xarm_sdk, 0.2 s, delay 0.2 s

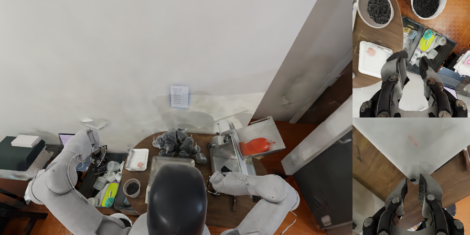R 372 -298 121, 26 -21 -94, -64 -77 0, 18. L 349 460 297, -24 -12 -96, -46 89 0, 18. Camera -42 -8 1214, 69 4 -72, 8 -100 2
right.set_servo_cartesian([371.9, -298.3, 120.5, -179.9, -19.7, -39.8])
right.set_gripper_position(129)
left.set_servo_cartesian([348.7, 459.7, 297.5, -179.9, -15.4, -152.7])
left.set_gripper_position(129)

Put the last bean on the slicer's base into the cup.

right.set_servo_cartesian([372.5, -298.3, 118.9, -180.1, -19.9, -39.8])
right.set_gripper_position(0)
left.set_servo_cartesian([348.7, 459.7, 297.3, -180.0, -15.4, -152.7])
left.set_gripper_position(136)
